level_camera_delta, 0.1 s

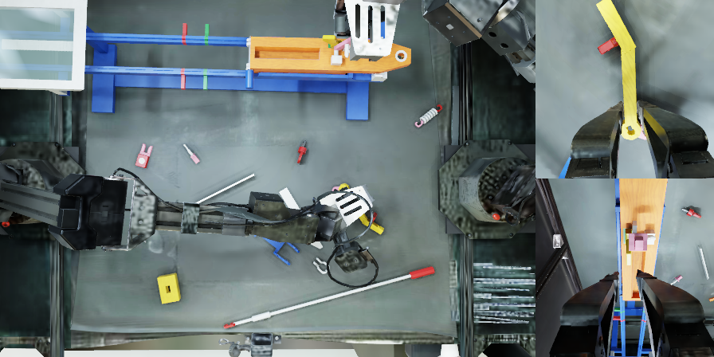R 104 553 230, -10 99 3, -2 3 -100, 15. L 171 822 -31, 51 85 13, -73 51 -45, 11. Camera 839, 0 100 2, 100 0 0

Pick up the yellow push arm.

R498501499500499500501 L500495501500500499489
